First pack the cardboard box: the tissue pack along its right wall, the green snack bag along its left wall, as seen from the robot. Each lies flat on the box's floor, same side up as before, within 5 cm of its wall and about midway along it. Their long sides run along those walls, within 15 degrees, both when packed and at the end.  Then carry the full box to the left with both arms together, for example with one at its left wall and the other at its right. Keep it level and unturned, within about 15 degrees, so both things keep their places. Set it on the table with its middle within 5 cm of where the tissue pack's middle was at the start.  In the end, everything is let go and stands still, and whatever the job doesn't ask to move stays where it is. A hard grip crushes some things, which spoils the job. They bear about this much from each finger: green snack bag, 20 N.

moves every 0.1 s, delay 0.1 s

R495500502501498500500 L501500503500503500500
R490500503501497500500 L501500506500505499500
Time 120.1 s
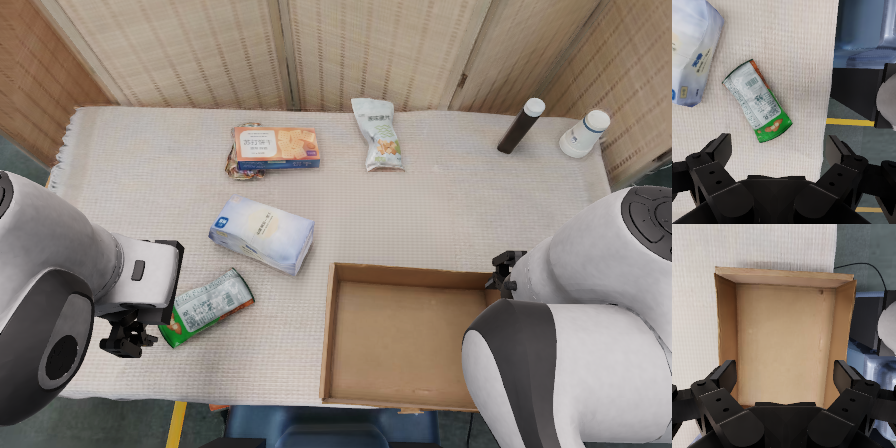C567 R562647269502600496498496400085e558559154 L436647272499600497498497400085e434559156

R477501508503493501472 L503501515499512498500
R465502511505489502472 L505502523498518497500
R455503514506486502460 L506505530497523497500
R449506514506485503460 L507508535496525496500
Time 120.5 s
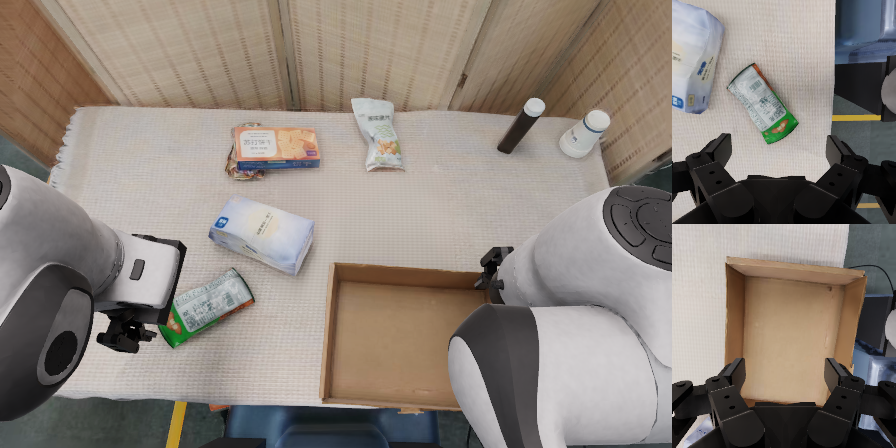C567 R557646271502600500505500400063e559559154 L437645274500600499488499401085e433558158

R462508509504489503460 L505509530496519497500
R462511509503489503460 L504511531496519497500
R461513512503488503469 L505511532496521497500
R468513510502490503483 L504509525497517498500
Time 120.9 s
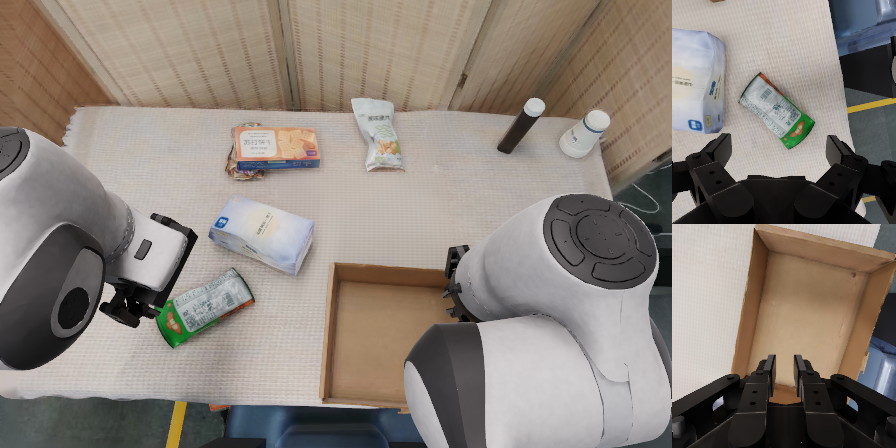C567 R545646275501600507517507402012e561558154 L439646282502600497468498405085e431554167

R463515511502489503494 L505510528497518497500
R459516513503488503500 L506511530497521497500
R466515511502490503500 L505510525497517497500
R462516511502489503500 L507512528497518497500
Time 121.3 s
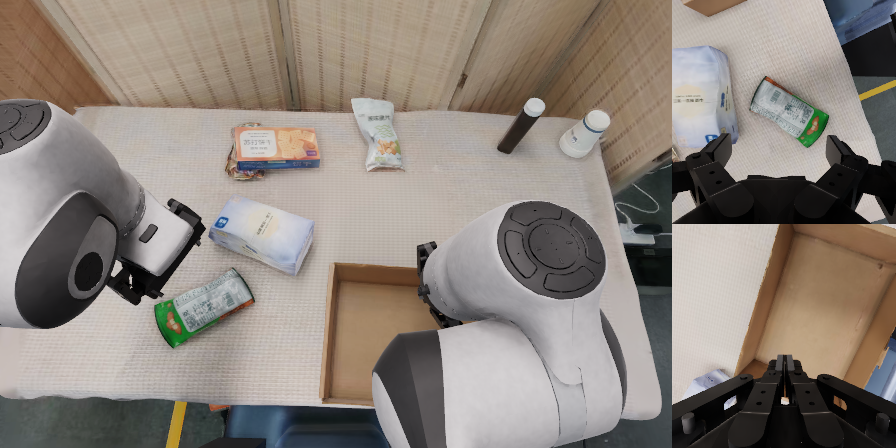C567 R535647278499599512528512405001e562557157 L441648288503600495451497413085e431552176

R459517512502488503499 L508514531497520496500
R466515510501490503499 L508512526497517497500
R462517511502489503499 L509514528497518496500
R459518514503488503499 L511516531496520495500
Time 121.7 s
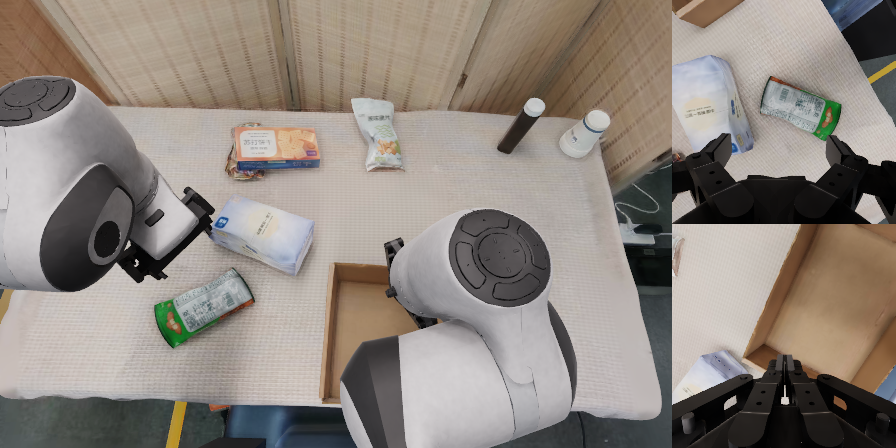C567 R526649281496599517538517409001e563556161 L442650295503600493436496423085e431551185

R465516512502490503499 L510514526497517495500
R461518512502489502499 L512516529497518495500
R458519514502488502499 L514518531497520495500
R464516512501490502499 L512516526497516496500
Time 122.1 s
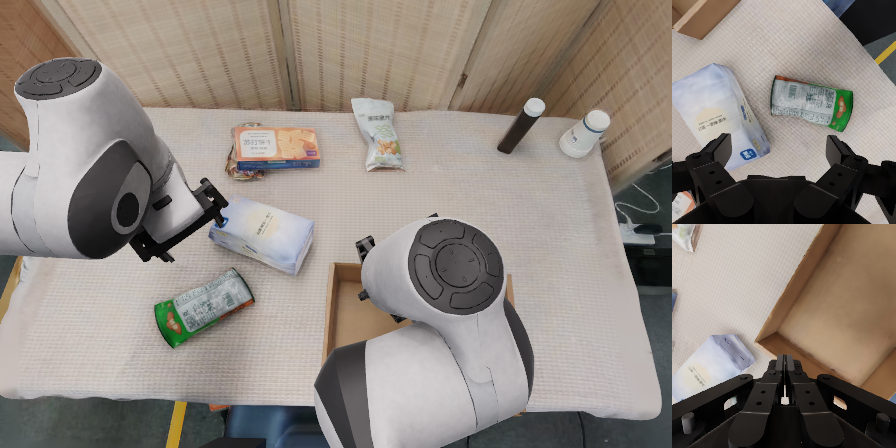C567 R516652285492597521547522415001e562554166 L444653301504599490423497436085e432551194

R460518514501489503499 L513518528497517496500
R457520516502488503499 L515520531497519495500
R463517514501490503499 L513517526497516495500
R460520514501489503499 L514519529497518495500
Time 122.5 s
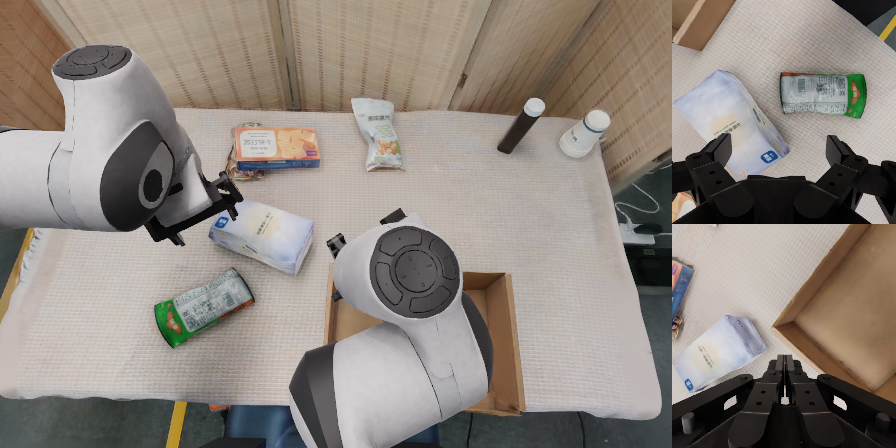C567 R507655288489596525556527422001e560552173 L448656307504599488413497450085e434552203

R457522515502488503499 L515521531497520495500
R463519513502490502499 L513519526497517496500
R460522514502490502499 L516521528497517496500
R457524515502489502499 L518523530497519495500
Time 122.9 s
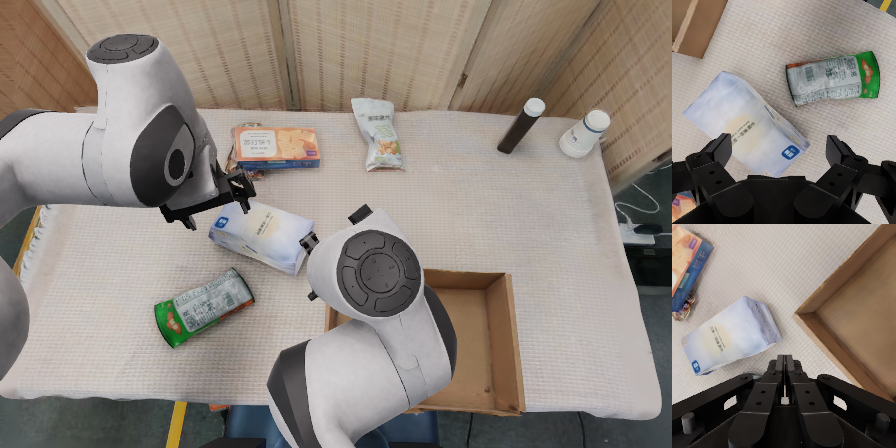C567 R497659291484595528564531429001e557551181 L451660314504599486406499466085e436554212

R463521514502490502499 L516520525497517495500
R461524515502489502499 L518523527497518496500
R458526516503488502499 L519525529497519496500
R463523514502490502499 L518522525497517496500
